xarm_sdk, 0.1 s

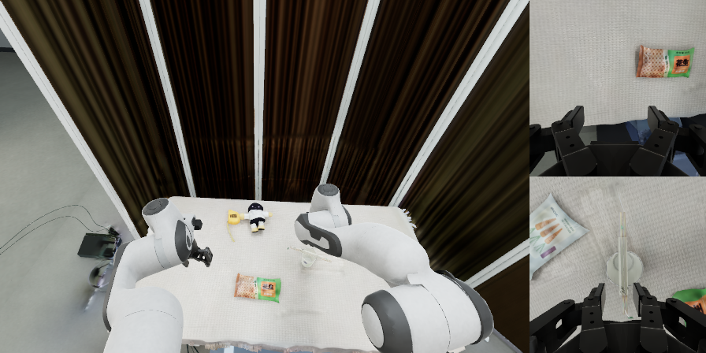R 529 -137 197, 2 -2 -100, -95 31 -2, 32. L 343 301 293, 0 -17 -98, 0 -98 17, 70. Camera -45 60 1150, 70 3 -72, 6 -100 3
right.set_servo_cartesian([528.7, -137.0, 197.2, -178.8, -0.9, -108.2])
right.set_gripper_position(323)
left.set_servo_cartesian([342.7, 300.6, 292.6, 170.1, 0.1, 0.0])
left.set_gripper_position(702)

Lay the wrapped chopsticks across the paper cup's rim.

right.set_servo_cartesian([521.2, -134.6, 201.5, -180.1, 0.0, -107.7])
left.set_servo_cartesian([342.7, 300.9, 292.4, 170.1, 0.1, -0.1])
left.set_gripper_position(697)
